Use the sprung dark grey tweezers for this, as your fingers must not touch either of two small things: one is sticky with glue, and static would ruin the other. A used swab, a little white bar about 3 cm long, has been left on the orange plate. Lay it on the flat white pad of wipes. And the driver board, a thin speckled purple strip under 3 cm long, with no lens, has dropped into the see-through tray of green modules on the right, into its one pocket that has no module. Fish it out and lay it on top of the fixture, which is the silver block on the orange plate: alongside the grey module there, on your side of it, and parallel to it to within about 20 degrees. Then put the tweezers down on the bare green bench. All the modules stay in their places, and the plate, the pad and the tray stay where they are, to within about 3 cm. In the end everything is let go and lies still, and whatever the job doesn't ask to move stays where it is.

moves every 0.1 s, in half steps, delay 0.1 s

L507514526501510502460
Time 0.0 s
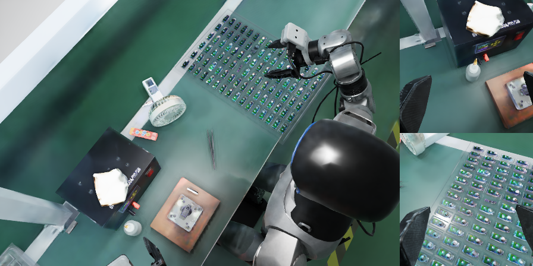C570 R541681364420559514519504598082e598674333 L466662247455563563581498559082e516652200

L512528553502518504460
L520536573502526504460
L529540577499528503476
L533542575499528503488
L536540574501526502500e495498503
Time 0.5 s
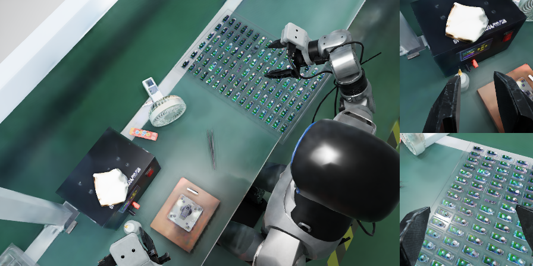C570 R541681364420559514519504598082e598674333 L468669258462562568587500548026e514654201

L540538572501524502500e495496503
L544536572501522502500
L545532569502522504500
L548536565501520502500
L549536564500518500500
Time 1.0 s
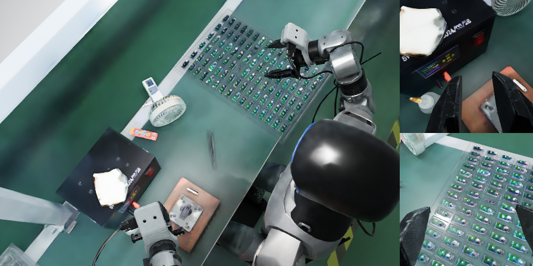C570 R541681364420559514519504598082e598674333 L476677272472562573594502534025e512653203

L552538565500516500500
L538524543500510500500
L539526540501508497500
L545530547499510498500
L554534555499512498500
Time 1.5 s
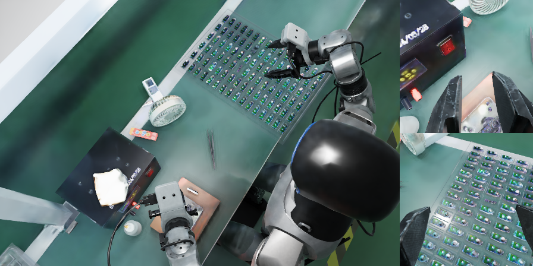C570 R541681364420559514519504598082e598674333 L484684284477562575597505526025e507651206

L560546550498508492500
L569560545494506489500
L569564536488506490500
L563554535488506495500
L558548537492504497500
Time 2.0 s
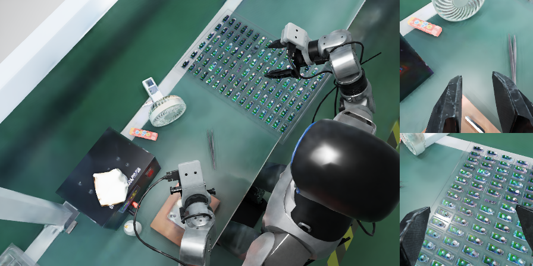C570 R541681364420559514519504598082e598674333 L495691297482562577598502521025e498660216

L556542538493504499500
L540528524
L528522519
L525518521498500501500
L525516526
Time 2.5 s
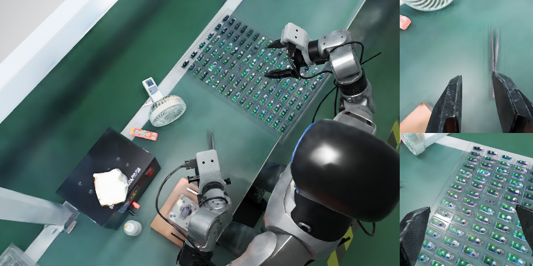C570 R541681364420559514519504598082e598674333 L505699303484565574598500520025e496672227

L516512521499498503500
L514508518
L515504515
L515504515
L513502516
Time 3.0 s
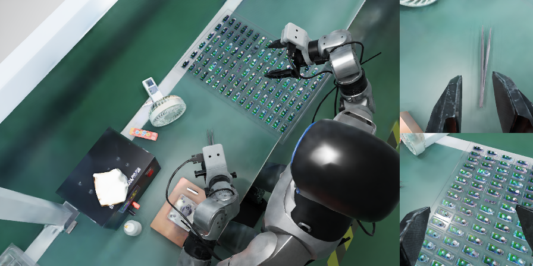C570 R541681364420559514519504598082e598674333 L508703307483567573597500523025e497677233

L513502516
L512500514
L509496509
L507494505
L507492505
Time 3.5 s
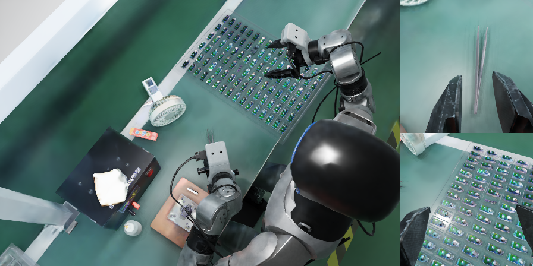C570 R541681364420559514519504598082e598674333 L509705309483567572597500523025e498679236

L507490505
L507490505
L507490505
L509492504
L506494503
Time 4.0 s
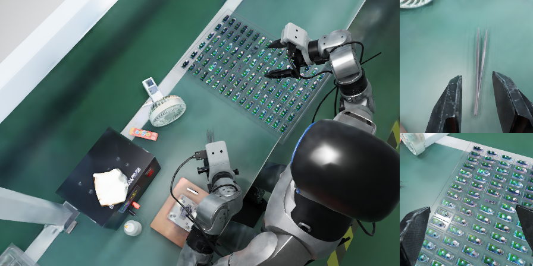C570 R541681364420559514519504598082e598674333 L509704309483566573597501522025e498679236

L503496501
hold
hold
hold
hold
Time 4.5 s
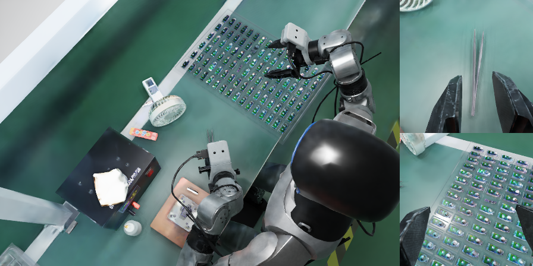C570 R541681364420559514519504598082e598674333 L510703309483566574598501521025e498679236

L498508510500502500500
L498516522500506500500
L494524528498508501500
L492524524498508501500
L494520519
L496512513
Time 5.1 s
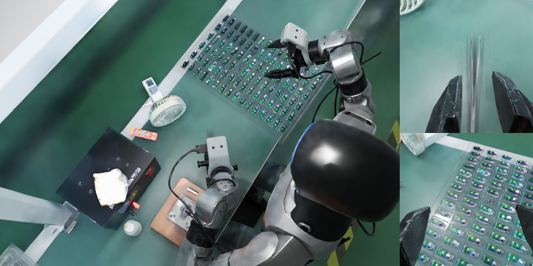C570 R541681364420559514519504598082e598674333 L510707314487566574599501516025e498680239

L498508513500502500500
L496508513500504500500
L495510516
L495512516501504502500
L496510513
